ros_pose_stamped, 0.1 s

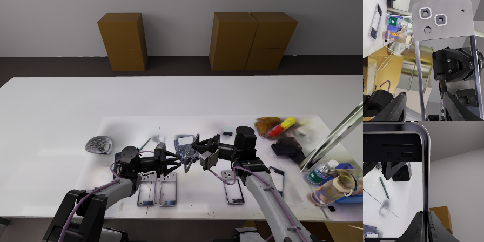R 289 -60 311, 36 92 -16, 33 3 94, 5. L 263 7 245, 10 -100 1, 25 4 97, 35. Camera -88 -1 843, 69 -1 -72, -2 -100 0
right_pose: {position: {x: 0.2894, y: -0.0597, z: 0.3113}, orientation: {x: 0.254, y: 0.718, z: 0.648, w: 0.024}}
right_gripper: {position: 0.0047}
left_pose: {position: {x: 0.2626, y: 0.0069, z: 0.2453}, orientation: {x: 0.692, y: 0.123, z: -0.056, w: 0.710}}
left_gripper: {position: 0.0352}

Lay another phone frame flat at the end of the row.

right_pose: {position: {x: 0.2856, y: -0.0567, z: 0.3296}, orientation: {x: 0.201, y: 0.717, z: 0.666, w: 0.049}}
right_gripper: {position: 0.0000}
left_pose: {position: {x: 0.2654, y: 0.0061, z: 0.2538}, orientation: {x: 0.690, y: 0.110, z: -0.053, w: 0.713}}
left_gripper: {position: 0.0356}
